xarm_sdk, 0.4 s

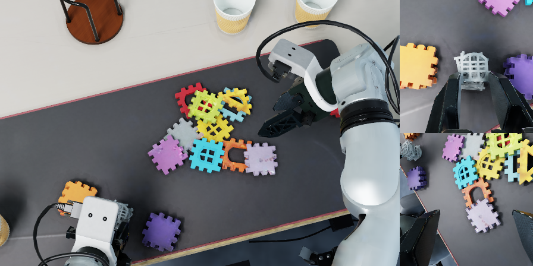R 336 -165 105, -3 68 -74, 66 -54 -52, 69. L 238 97 50, 62 -29 -73, -42 -91 0, 27. Camera 58 1 929, 32 -6 -95, -19 -98 0
right.set_servo_cartesian([335.9, -164.7, 105.4, -144.8, -25.5, 33.8])
right.set_gripper_position(719)
left.set_servo_cartesian([238.0, 97.5, 50.4, 179.8, -43.1, -24.7])
left.set_gripper_position(283)

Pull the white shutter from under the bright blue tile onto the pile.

right.set_servo_cartesian([336.0, -164.9, 105.5, -144.8, -25.5, 33.8])
right.set_gripper_position(730)
left.set_servo_cartesian([238.1, 97.7, 49.6, 180.0, -43.0, -24.4])
left.set_gripper_position(423)
